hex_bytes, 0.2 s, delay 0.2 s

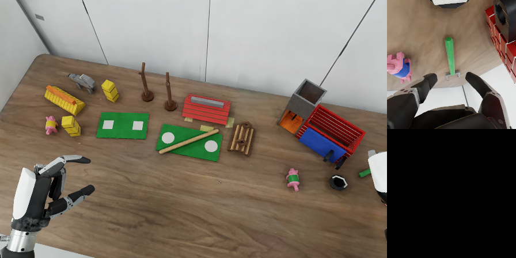R 491 705 263, 56 74 37, -34 -21 92, 42, tips -10 123 180, -7 186 174, -12 129 110, -34 125 105, -51 127 109. L -223 568 196, 92 25 31, -2 -74 68, 51, tips 56 119 171, 51 192 164, 41 132 105, 62 129 97, 78 128 96. Camera 764, 0 88 48, 100 0 0

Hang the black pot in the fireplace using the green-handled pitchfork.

7F480C84F84E7BF7849D0800800800800800800800800800800800800800800800800800800800800800828800800800800800800800800800800800800800800800
